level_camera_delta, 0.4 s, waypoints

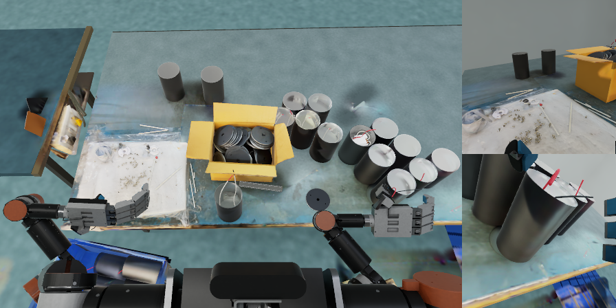R 571 1048 399, 25 66 71, -85 -20 48, 108, tips -101 -44 147, -142 -171 142, -114 -190 139, -85 -205 137. L -448 1040 407, 0 34 94, 95 -30 11, 144, tips -104 35 147, -157 205 127, -127 221 126, -95 235 127. Camera 1232, -2 88 48, 100 2 0

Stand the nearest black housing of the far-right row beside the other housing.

R515556558500501500502t501500500i500501500m500500500r500500500
